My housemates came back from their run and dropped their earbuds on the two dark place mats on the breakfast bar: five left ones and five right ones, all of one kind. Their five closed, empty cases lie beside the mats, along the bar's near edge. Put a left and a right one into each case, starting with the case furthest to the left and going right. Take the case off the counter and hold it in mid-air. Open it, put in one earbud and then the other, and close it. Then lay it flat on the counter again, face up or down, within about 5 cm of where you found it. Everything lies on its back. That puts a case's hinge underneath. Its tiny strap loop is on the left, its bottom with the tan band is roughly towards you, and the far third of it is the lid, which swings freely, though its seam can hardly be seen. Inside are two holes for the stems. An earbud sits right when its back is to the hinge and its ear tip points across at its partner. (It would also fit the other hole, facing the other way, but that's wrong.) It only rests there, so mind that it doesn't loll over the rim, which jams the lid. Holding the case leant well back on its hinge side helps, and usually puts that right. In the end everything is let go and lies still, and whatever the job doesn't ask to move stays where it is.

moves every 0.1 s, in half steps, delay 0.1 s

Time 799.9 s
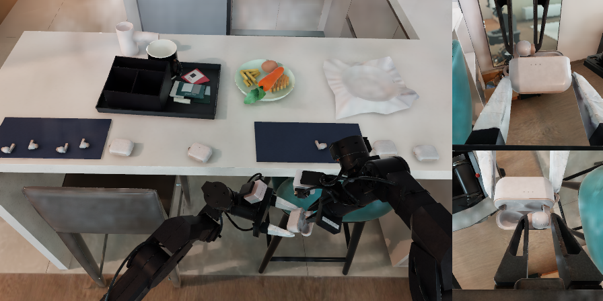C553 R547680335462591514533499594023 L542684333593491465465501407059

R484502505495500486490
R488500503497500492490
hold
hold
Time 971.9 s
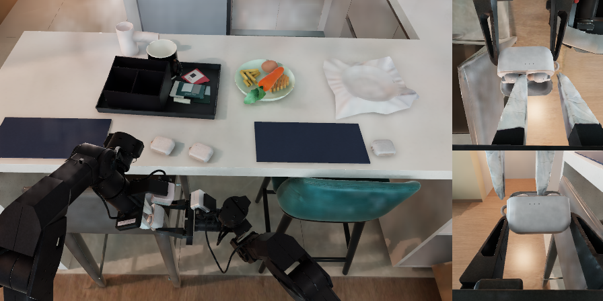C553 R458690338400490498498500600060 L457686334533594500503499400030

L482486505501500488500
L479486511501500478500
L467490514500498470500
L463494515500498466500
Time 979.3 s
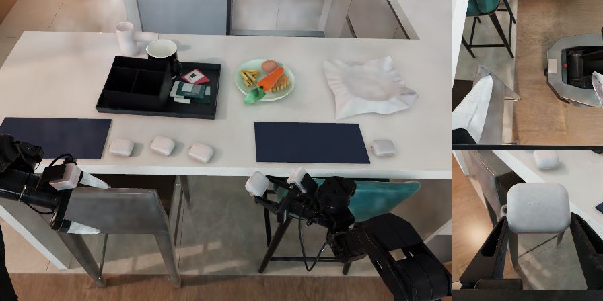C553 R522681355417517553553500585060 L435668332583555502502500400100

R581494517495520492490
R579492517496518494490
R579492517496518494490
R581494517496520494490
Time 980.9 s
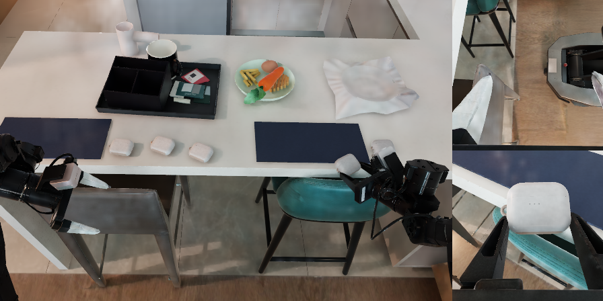C553 R579678368455539581587500549060 L435669333583556502502500400100

R579498519494518496490
R579502519492520497490
R579506519492520497490
R579508517492518499490
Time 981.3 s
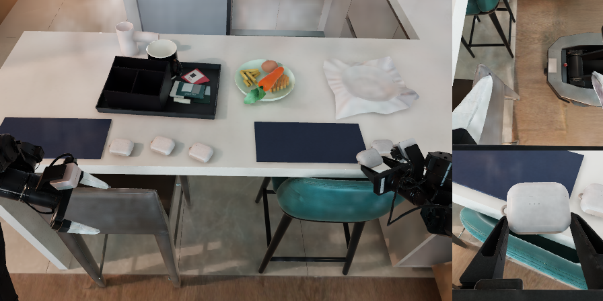C553 R593677371466543584593499537060 L435669333583556502502500400100

R581508517492518499490
R583510518492520499490
R579508519492520499490
R579512519492520499490
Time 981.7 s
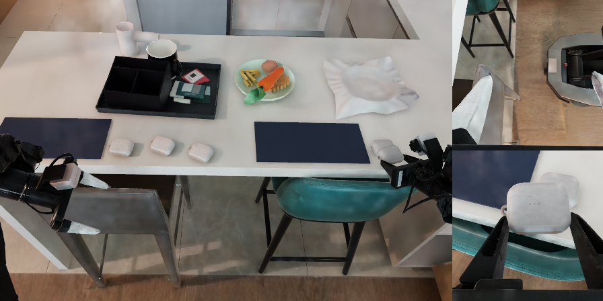C553 R610677375479548585597499524060 L435669333583556502502500400100

R579512519492520499490
R577516519490518501490
R578518521490518501490
R580522523490520501490
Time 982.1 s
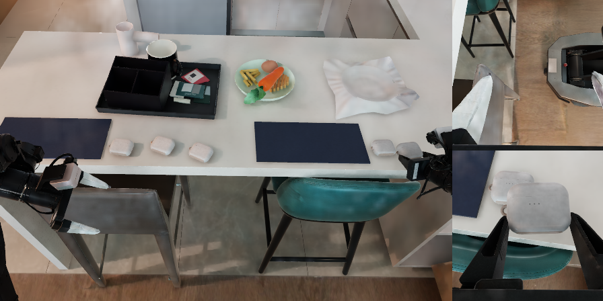C553 R622678378489552584599499514060 L435669333583556502502500400100

R574526521492518501490
R547520511494512500490
R535526512496506502490
R531528514498504502490
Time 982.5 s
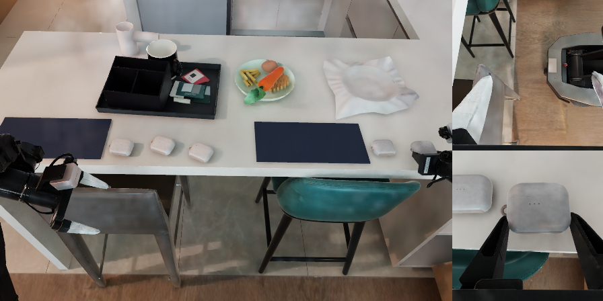C553 R632682382497557582600499504060 L435669333583556502502500400100

R535526516
R531530510496506502490
R524524506496504502490
R518516505
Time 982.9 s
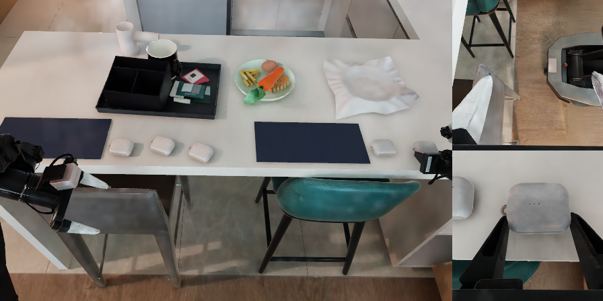C553 R637685385499557582600499502060 L435669333583556502502500400100

R514516501
R510518497
R508522497
R508524495
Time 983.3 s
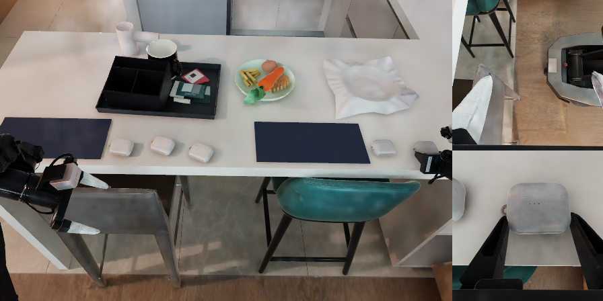C553 R638687386499557582600499502060 L435669333583556502502500400100

R508522495
R508516495
R508510495
R508508495
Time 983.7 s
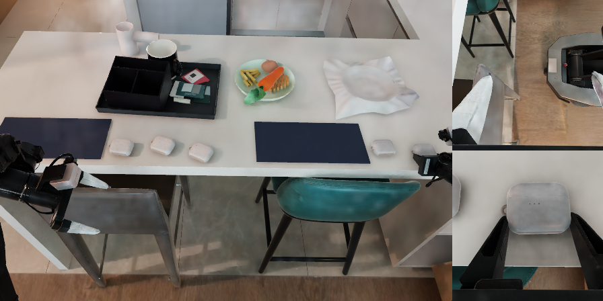C553 R638689386499557582600499502060 L435669333583556502502500400100

R508508495
R508506495
R508506495
R506506498
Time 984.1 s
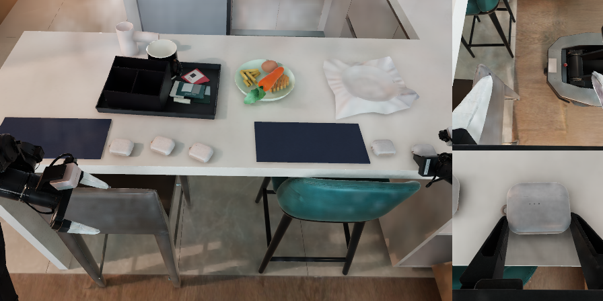C553 R638689386499557582600499501060 L435669333583556502502500400100

R502504498
R500504500
R500504500
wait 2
R500502500500500500521
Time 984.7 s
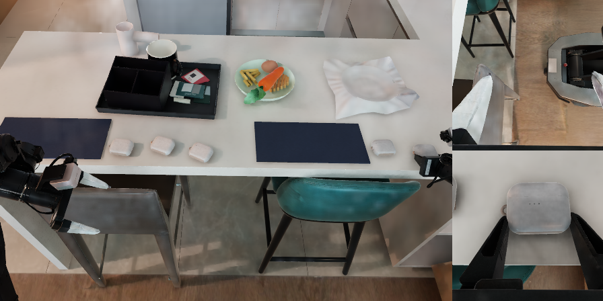C553 R638689386499557582600499501060 L435669333583556502502500400100

R500502500500500500521
R500502500500500500517
hold
hold
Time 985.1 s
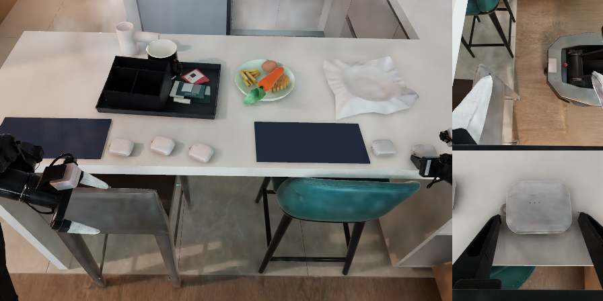C553 R639690386499557582600500501079 L435669333583556502502500400100

hold
hold
R501486490
R501474480
R502462470
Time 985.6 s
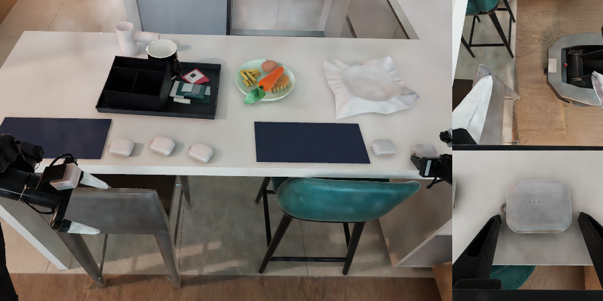C553 R639690385499557582600500501079 L435669333583556502502500400100

R502444466
R502436464
R501436462
R500448470
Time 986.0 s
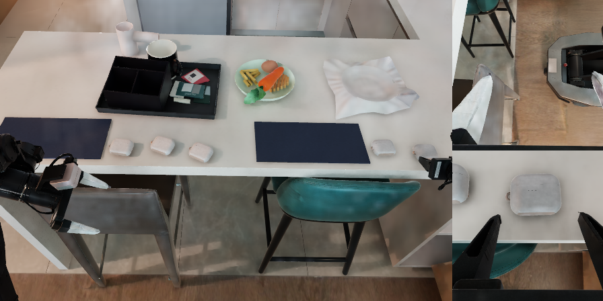C553 R639682378499558582600500501079 L435669333583556502502500400100

R501460478
R499478488
R500490494
R500494498
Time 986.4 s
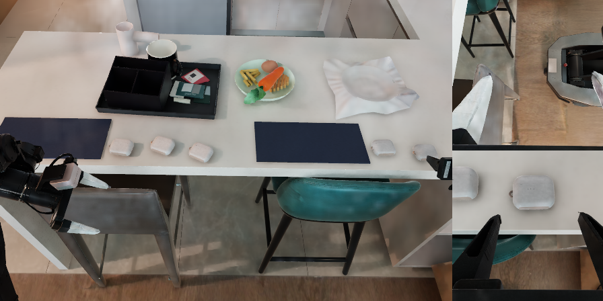C553 R639676374499557582600500501079 L435669333583556502502500400100

R500494500
R500494500
R500494500
R500494500
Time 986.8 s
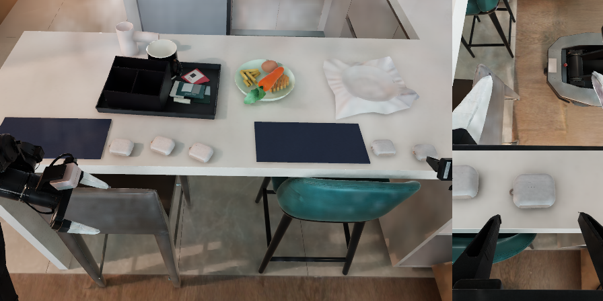C553 R639676374499558582600500501079 L435669333583556502502500400100

R500494500
hold
hold
hold
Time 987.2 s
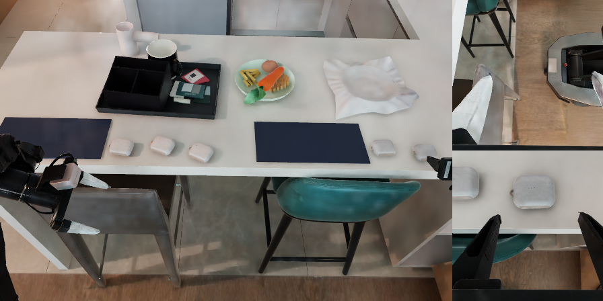C553 R639676374499557582600500501079 L435669333583556502502500400100

hold
hold
hold
hold
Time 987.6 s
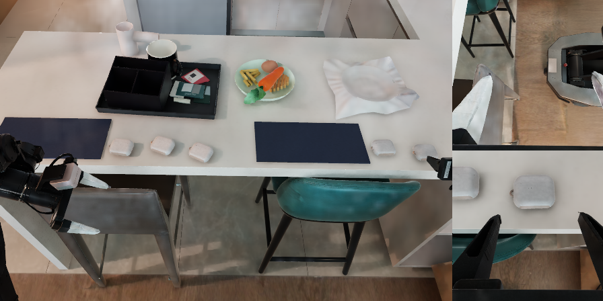C553 R639676374499557582600500501079 L435669333583556502502500400100

hold
hold
hold
hold
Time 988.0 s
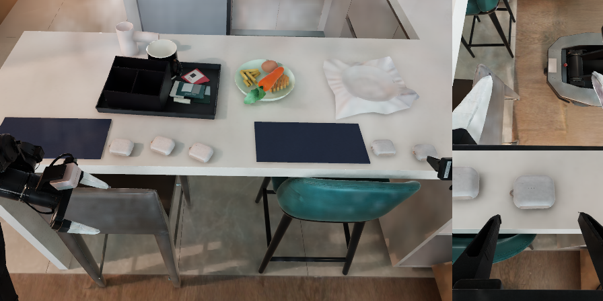C553 R639676374499557582600500501079 L435669333583556502502500400100

hold
hold
hold
hold
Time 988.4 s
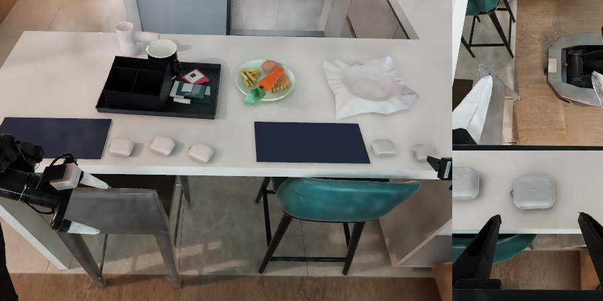C553 R639676374499557582600500501079 L435669333583556502502500400100

done
